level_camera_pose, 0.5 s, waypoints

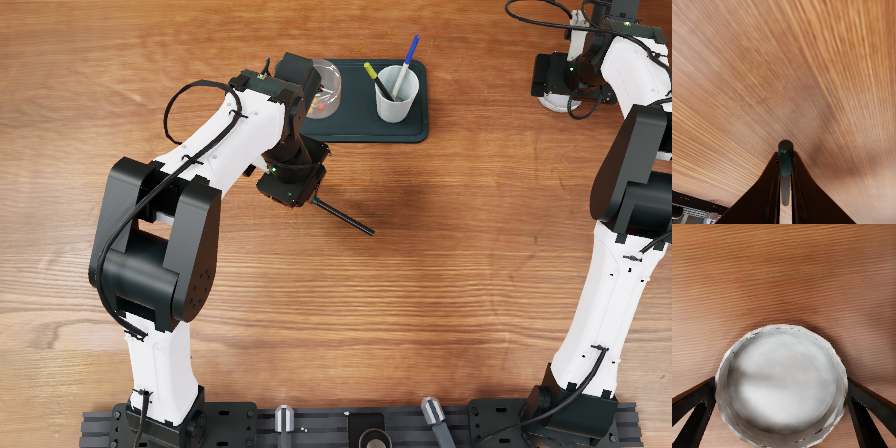R 391 865 544, 4 94 33, 99 0 -13, 84. L -42 821 327, 23 97 -12, 51 -2 86, 10. Camera 881, 0 95 32, 100 0 0
R598716386504594533599500487084 L490705332523597488551498586010

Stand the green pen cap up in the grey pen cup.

R598716386504594533599500487043 L488685342513595530582473550000
